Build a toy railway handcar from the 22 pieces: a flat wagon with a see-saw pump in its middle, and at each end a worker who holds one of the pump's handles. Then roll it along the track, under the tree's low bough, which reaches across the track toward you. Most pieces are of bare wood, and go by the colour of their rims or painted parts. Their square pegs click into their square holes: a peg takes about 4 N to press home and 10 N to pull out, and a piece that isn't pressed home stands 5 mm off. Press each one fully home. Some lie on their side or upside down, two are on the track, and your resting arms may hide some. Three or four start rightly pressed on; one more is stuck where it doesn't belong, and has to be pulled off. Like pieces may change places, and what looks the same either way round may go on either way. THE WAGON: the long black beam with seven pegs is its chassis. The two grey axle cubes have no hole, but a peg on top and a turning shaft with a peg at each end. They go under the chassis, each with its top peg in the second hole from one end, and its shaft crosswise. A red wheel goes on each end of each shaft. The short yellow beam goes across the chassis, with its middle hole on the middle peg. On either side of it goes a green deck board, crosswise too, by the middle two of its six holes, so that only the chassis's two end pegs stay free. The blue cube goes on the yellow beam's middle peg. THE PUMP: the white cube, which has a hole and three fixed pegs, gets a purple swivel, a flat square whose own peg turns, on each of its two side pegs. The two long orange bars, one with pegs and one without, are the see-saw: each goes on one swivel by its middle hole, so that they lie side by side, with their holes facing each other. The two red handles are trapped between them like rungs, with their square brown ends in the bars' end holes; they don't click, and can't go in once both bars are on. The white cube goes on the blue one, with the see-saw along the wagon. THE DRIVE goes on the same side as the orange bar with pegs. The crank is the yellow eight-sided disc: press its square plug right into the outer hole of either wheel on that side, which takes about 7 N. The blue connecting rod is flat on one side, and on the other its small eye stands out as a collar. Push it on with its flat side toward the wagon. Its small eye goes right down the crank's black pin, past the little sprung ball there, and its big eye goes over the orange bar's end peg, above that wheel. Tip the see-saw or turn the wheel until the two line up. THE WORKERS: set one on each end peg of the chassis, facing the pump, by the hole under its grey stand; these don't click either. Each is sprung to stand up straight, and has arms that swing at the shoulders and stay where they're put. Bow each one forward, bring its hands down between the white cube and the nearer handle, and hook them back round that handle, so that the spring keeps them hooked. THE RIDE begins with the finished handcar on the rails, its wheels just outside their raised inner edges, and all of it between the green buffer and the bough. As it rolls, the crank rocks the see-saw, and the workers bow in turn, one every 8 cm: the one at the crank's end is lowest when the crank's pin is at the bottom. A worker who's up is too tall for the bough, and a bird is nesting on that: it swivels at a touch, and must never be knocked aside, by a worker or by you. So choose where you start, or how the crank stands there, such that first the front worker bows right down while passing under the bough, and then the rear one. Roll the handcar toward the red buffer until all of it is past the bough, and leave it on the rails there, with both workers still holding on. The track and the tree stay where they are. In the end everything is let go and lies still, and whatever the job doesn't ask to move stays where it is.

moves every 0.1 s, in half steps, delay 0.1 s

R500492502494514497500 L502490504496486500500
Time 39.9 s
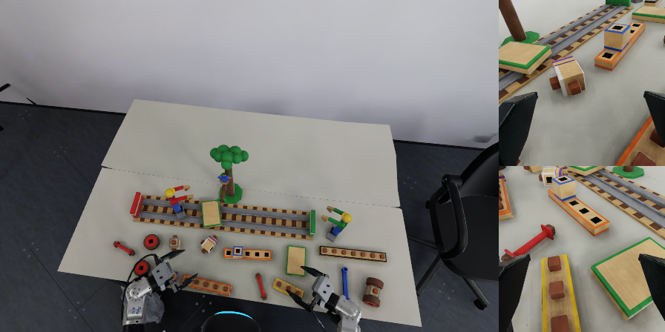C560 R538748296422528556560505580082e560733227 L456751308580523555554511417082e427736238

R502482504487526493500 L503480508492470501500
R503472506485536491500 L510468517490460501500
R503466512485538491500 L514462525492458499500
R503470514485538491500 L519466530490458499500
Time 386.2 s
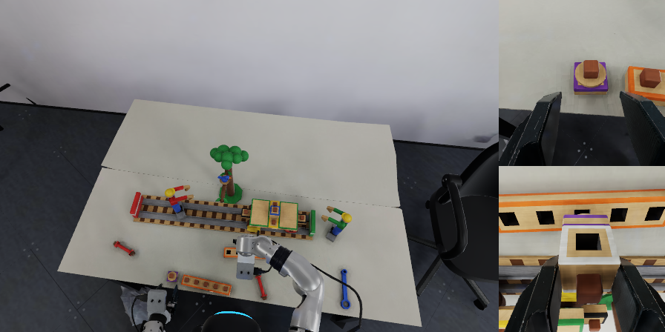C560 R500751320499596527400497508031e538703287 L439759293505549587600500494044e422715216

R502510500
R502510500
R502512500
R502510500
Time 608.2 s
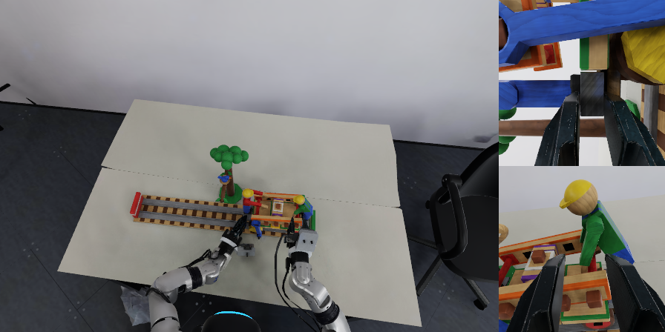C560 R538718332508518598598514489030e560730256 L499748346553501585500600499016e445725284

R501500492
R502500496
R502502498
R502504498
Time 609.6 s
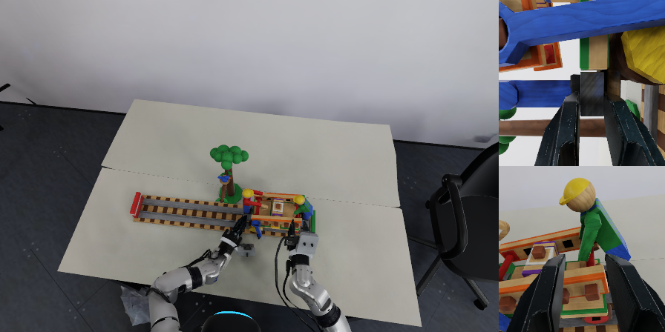C560 R538718331508518598599512490030e561729256 L499748346553501585500600499016e445725284

R480500496500494458500 L484500502
R478498498502494456500 L480500502
R476498500502496454500 L480498502
R476500500504496453500 L480500504
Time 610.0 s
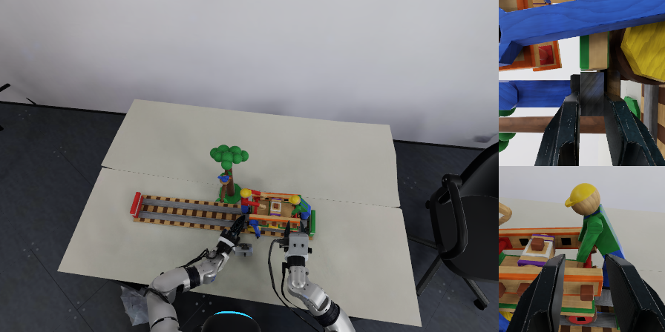C560 R535717330508516598599488494030e562727258 L497748346553501585500600499016e443724284

R476500502504496453500 L482500504
R476500502502496454500 L480500504
R474500505501496452500 L484498504
R472500505501496452500 L488500503
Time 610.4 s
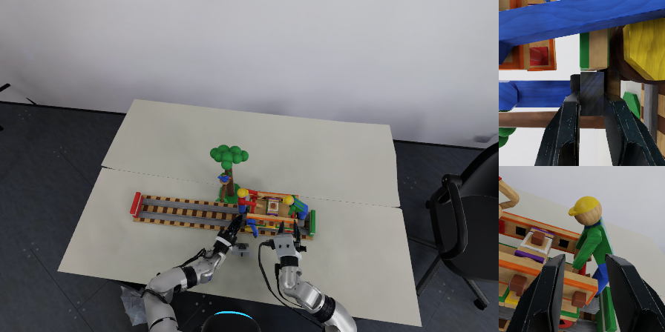C560 R529716331508512599593462497030e561723263 L495748346554501584500600499016e442724284

R472502505501496452500 L492500503
R470500505502496454500 L494498503
R466500505502496454500 L494498503
R465500507504496453500 L494500503
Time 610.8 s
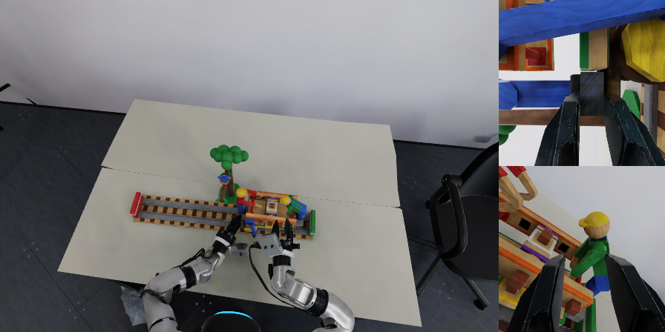C560 R525716331507509599581441500030e559721268 L495748346553501585500600499016e441724284

R463500510504498453500 L494500503
R461500512504498453500 L494498503
R455500512502498454500 L494498503
R453498515503498451500 L496500502
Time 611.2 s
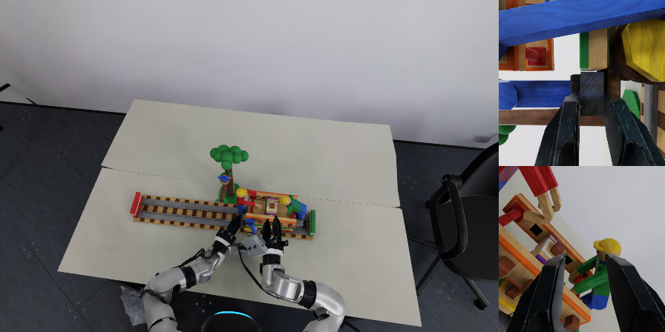C560 R516715333505506600560420501030e552718276 L495748346553501585500600499016e441724284

R443498516503498451500 L494500503
R441496518504498455500 L494500503
R457496514503500468500e455472531 L494500503
R467496515504502480500e464474522 L494498503
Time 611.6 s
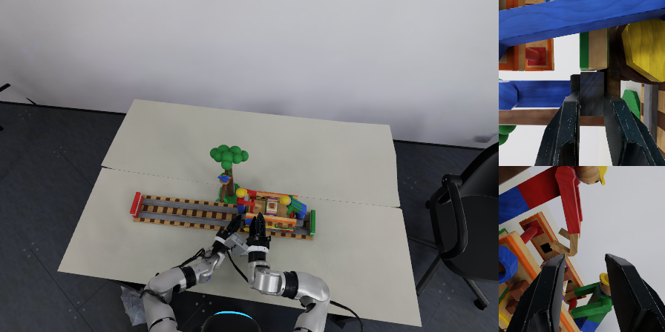C560 R506715335503503600541409502030e544715282 L495748346553501585500600499016e441724284

R467504513499502488500 L496498502
R465502513499502492500 L494498503
R471496513501500492500 L496500502
R479494510503500494500 L496500502
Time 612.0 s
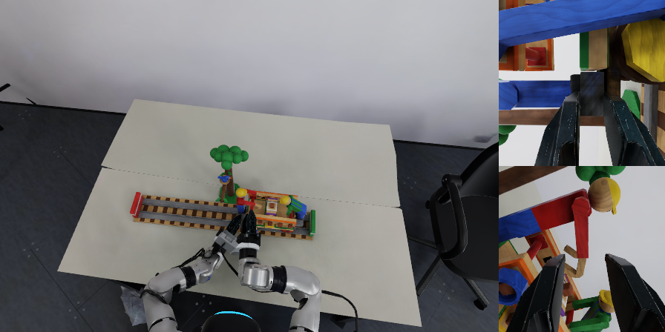C560 R500715337504504600533406502030e537712286 L495748346553501585500600499016e441724284

R481494508503500494500 L496500502
R479492508e481480508 L496500502
R479490508e481476508 L496500502
R481496508502500498500 L496498502
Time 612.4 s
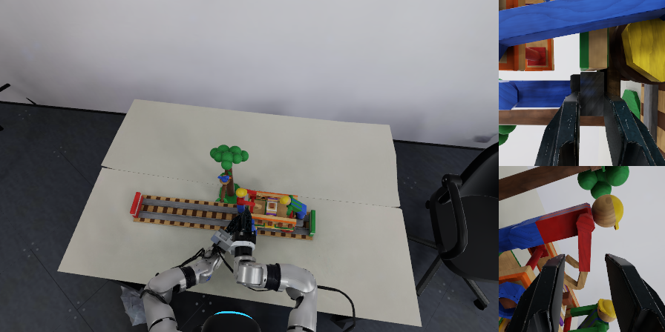C560 R497715338503502600530405501030e534710287 L495748346553501585500600499016e441724284

R484498506 L496498502
R486494503 L496500502
R492494503 L496500502
R494494503 L496500502
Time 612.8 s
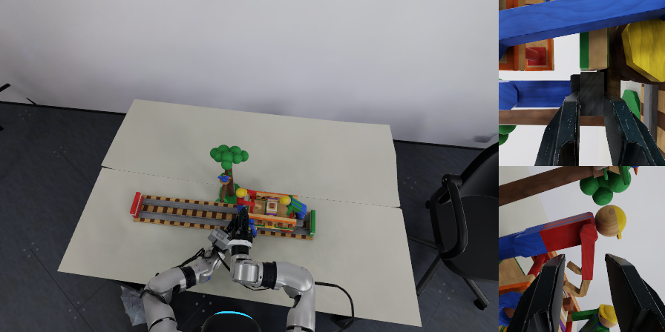C560 R496715339504503600530404502030e533709287 L495748346553501585500600499016e441724284

R494494501 L496500502
R494492503 L496498502
R494492503 L496498500
R494492501
R494492501
R494492501
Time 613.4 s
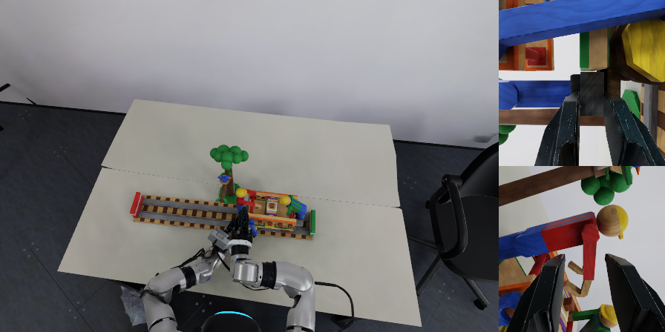C560 R495716339504503600530404502030e533709287 L495748346553501585500600499016e441724284

R496490500
R496492500
R496492500
R496492502
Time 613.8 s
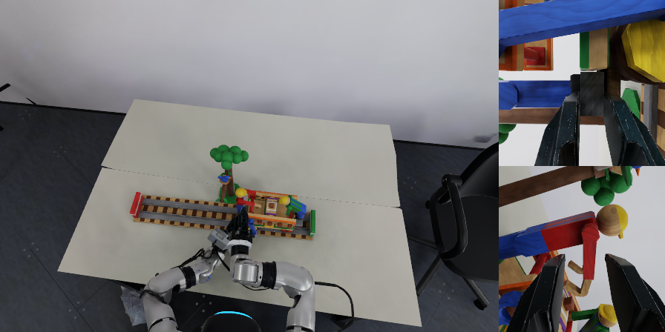C560 R495716339503503600530404502030e532709287 L494748346553501585500600499016e441724284

R496492502
R496492502
R499490512502512498500
R500490522502522496500
R504492522502522496500
R510492519502522496500
R508492517502520498500
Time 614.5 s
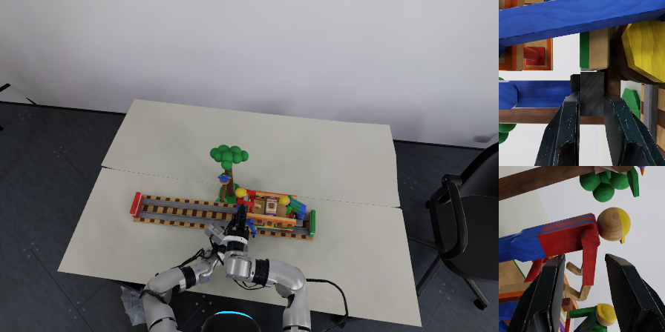C560 R496716342515504599527404499030e526709288 L494748346553501585500600499016e441724284

R504490518502522498500
R506490518504518498500
R508490517504512498500
R506490518504506498500
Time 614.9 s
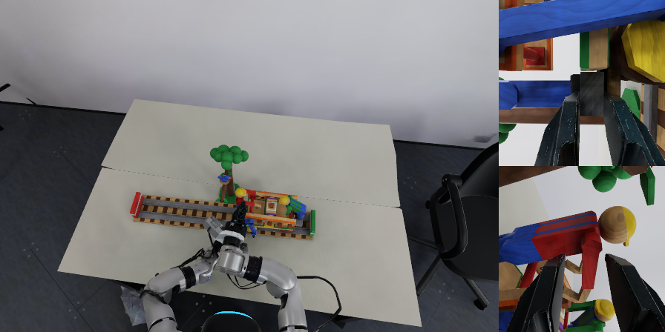C560 R496715344525504597527404497030e522708288 L494748346553501585500600499016e441724284

R499492512
R499492506
R498494502
R498494500
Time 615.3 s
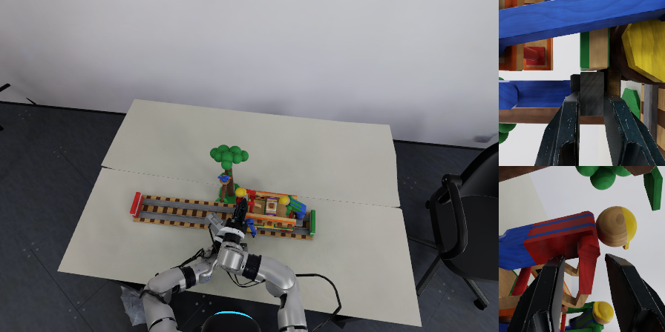C560 R496715346525504597526404497030e521706288 L494748346553501585500600499016e441724284

R498492500
R498492502e502490502
R498494502
R498494500
R500494500
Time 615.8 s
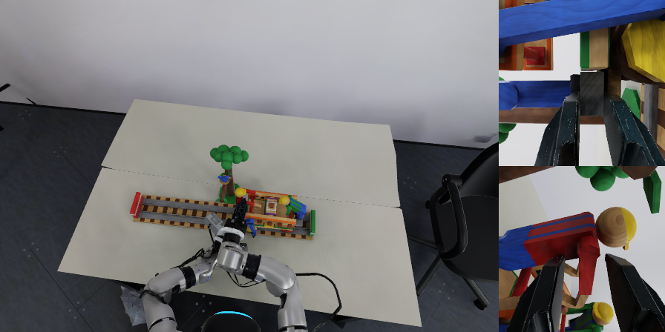C560 R496715346525504597526403497030e521706288 L494748346553501585500600499016e441724284

R500494500
R500494502
R500494502
R500494502
R500494502504500500495
R500494502502500500495
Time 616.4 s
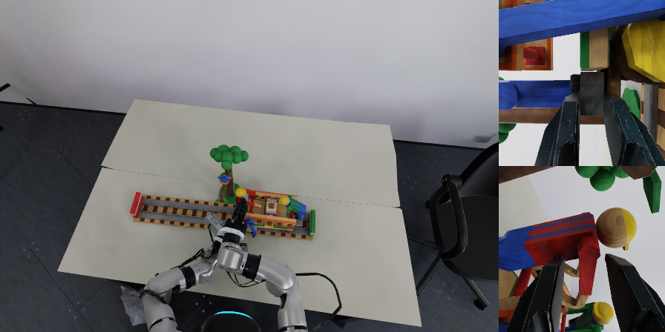C560 R496715346525504597526403497029e521706288 L494748346553501585500600499016e441724284

R502492502504500500494
R502492500504500500494
R502492500504500500494
R500494500502500498494
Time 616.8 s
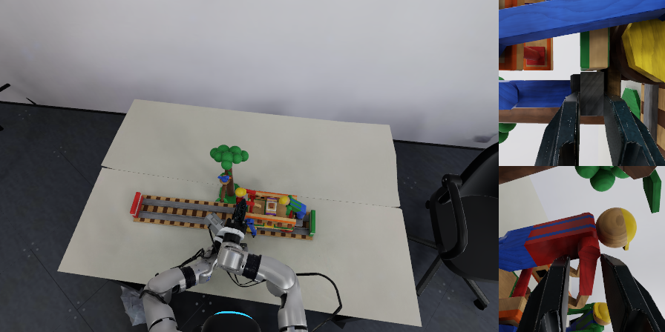C560 R496715346524503597526404497020e522706288 L494748346553501585500600499016e441724284

R502496502502500498494
R502496502502500498494
R500496502502500500494
R500496500502502500495
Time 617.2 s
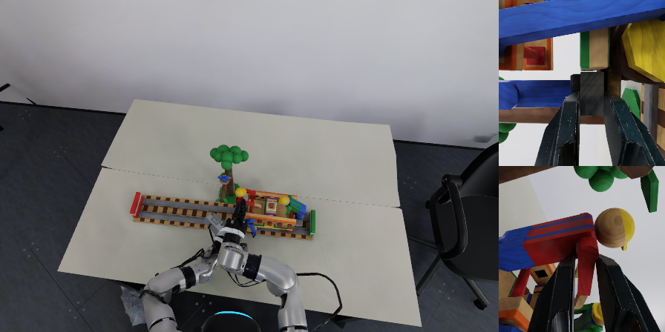C560 R496715346524503597526403496012e522706288 L494748346553501585500600499016e441724284

R500496500502502500495
R500496500502500500495
R500496500502500500495
R498496500502500500507
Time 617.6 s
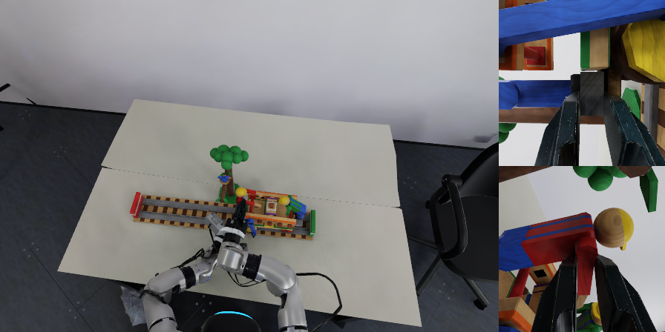C560 R496715346525503597526403496012e522706288 L494748346553501585500600499016e441724284

hold
hold
hold
hold
hold
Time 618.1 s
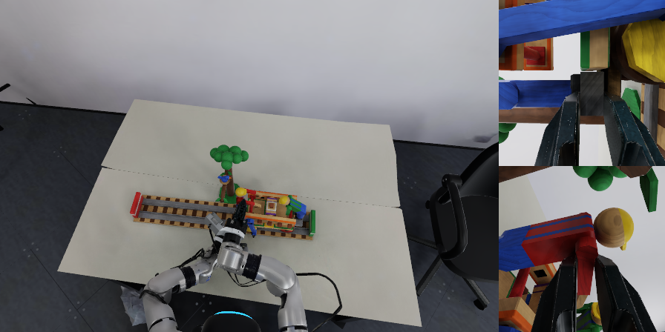C560 R496715346525503597526403496012e522706288 L494748346553501585500600499016e441724284

hold
R506500499501500514500
R512502499503498526500
R516502498506498538500
R516504498506498540500
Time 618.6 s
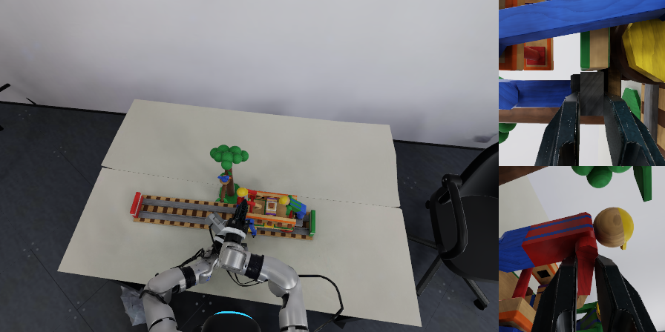C560 R497715346524504597534406495012e524707288 L494748346553501585500600499016e441724284

R516504498504500540500
R516504498504498540500
R516506498504498540500
R516506498506498540500
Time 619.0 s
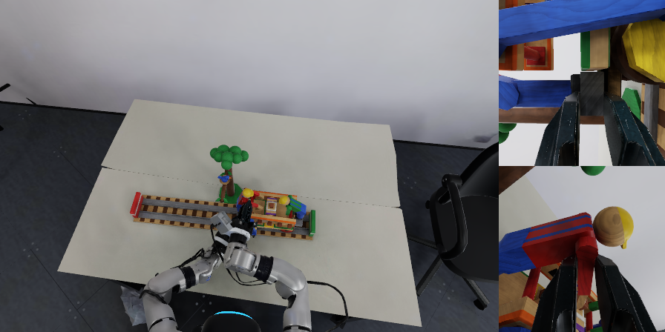C560 R500716345523507597554416493012e529711287 L494748346553501585500600499016e441723284

R514506499506498542500e521538486
R512506499506498542500e519540484
R512506499506498540500
R510506497504498540500
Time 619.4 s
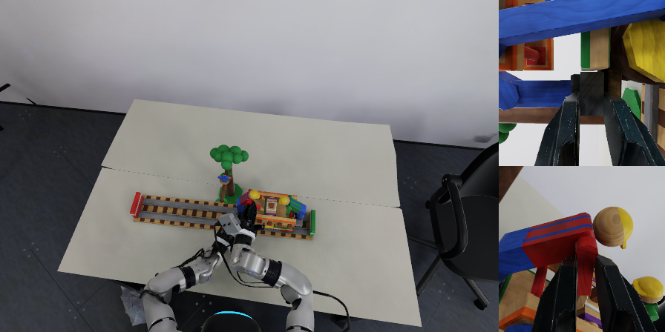C560 R503718345521509597574434490012e534718284 L494748346553501585500600499016e441723284

R514508497504498540500
R512508499506498540500
R508504499505498526500
R504502500504498522500
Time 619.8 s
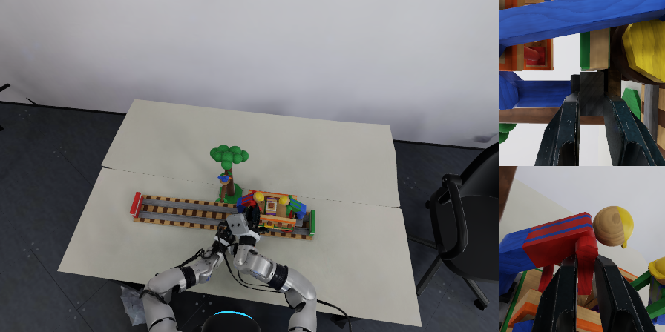C560 R506720345519511598586451489012e537722282 L494748346553501585500600499016e441723284

R506504499504498522500e503526486
R508508499505500528500e504530482
R508506499505500528500
R506504499505498528500
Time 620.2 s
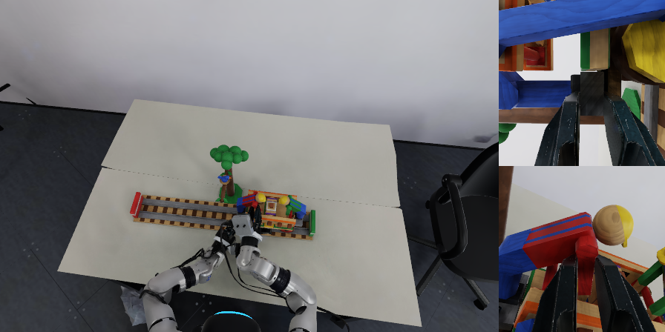C560 R507722345517512598591461489011e538725280 L494748346553501585500600499016e441723284

R504502498505498530500
R502500498505498530500
R502498498505500532500
R500496500504500522500
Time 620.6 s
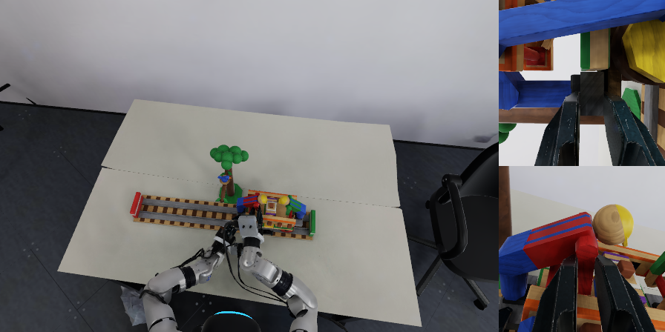C560 R508723345515514598597478488011e539728277 L494748346553501585500600499016e441723284

R500494500503500512500
R500494500
R502496498
R502496498
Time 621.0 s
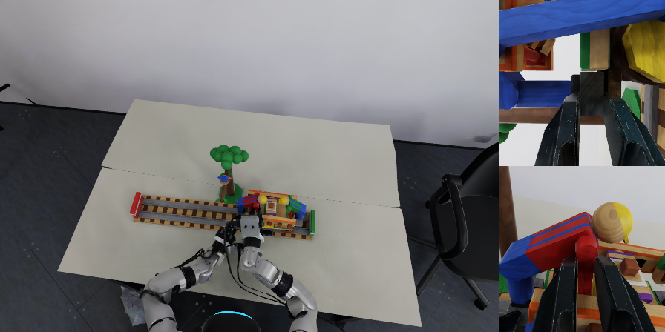C560 R507723345514514598598483489011e539729277 L494748346553501585500600499016e441723284

R502496498
R502496498
R502496498
R502496498
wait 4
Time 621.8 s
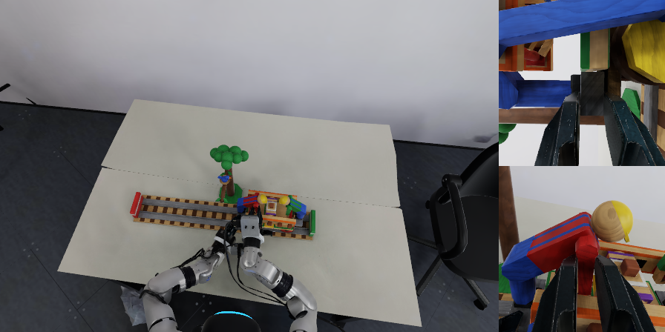C560 R507723344513513598598484489011e539730276 L494748346553501585500600499016e441723284

R504506500503500514500
R504510500505500528500
R502506500505500532500
R498500500505500528500
R496498502504500524500
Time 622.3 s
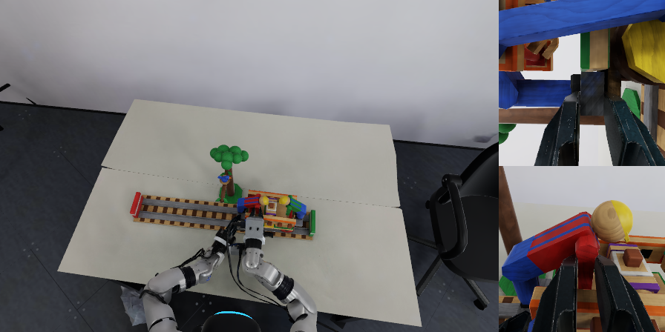C560 R508724344512513598599499488011e539732274 L494748346553501585500600499016e441723284

R498498502504500524500
R496494502504500522500
R494492501504500522500
R492488501503500506500
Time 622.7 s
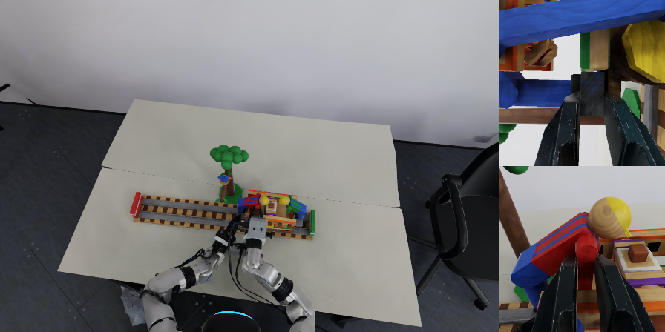C560 R508724344511513599599512488011e538733273 L494748346553501585500600499016e441723284

R492486501499500492500
R490486501498500482500
R490488501498500480500
R492492501499498486500
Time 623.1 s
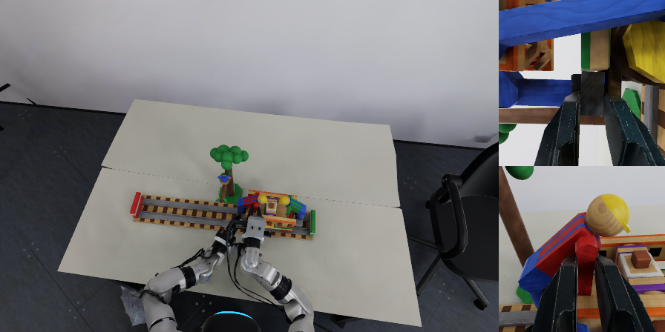C560 R507722345512513598599506487011e537732274 L494748346553500585500600499016e441723284

R496496500499498492500
R496498500
R496498500
R496498500
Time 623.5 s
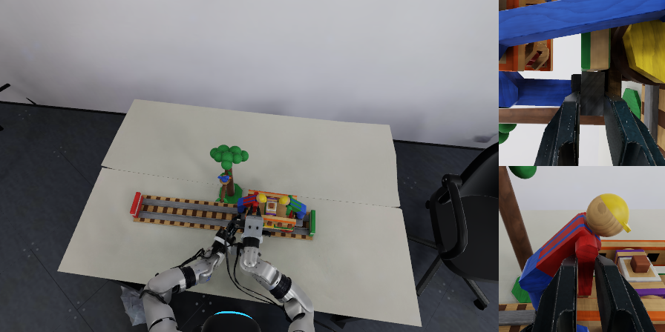C560 R506722345512513598599503487011e537732275 L494748346553500585500600499016e441723284

R496498500
R496498500
hold
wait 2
R498498500500500500519
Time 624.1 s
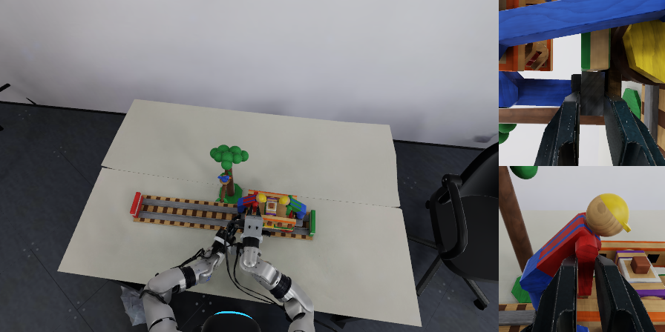C560 R506722345512513598599502488011e537731275 L494748346553500585500600499016e441723284

R498498500500500500519
R500500500500500500512
R498506500
R496506500
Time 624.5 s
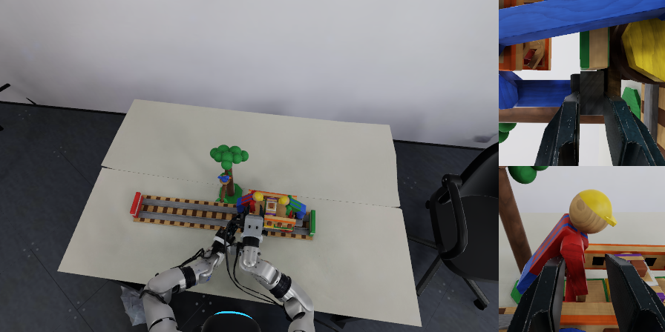C560 R506721345513512598599502487029e537731276 L494748346553501585500600499016e441724284

R498506500
R495504486
R493502473
R492502461
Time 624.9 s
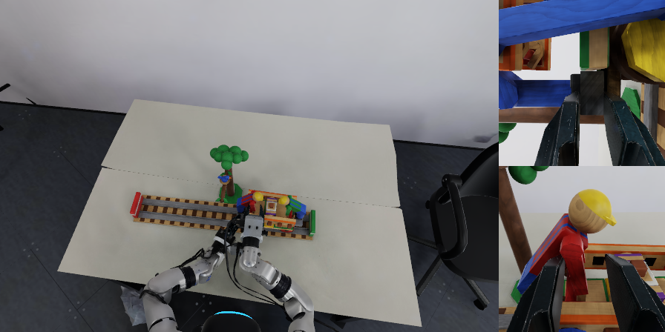C560 R506720344513511599599503487029e537731275 L494748346553501585500600499016e441724284

R492504459
R490506459
R486506459496496498500
R498510460492482497500
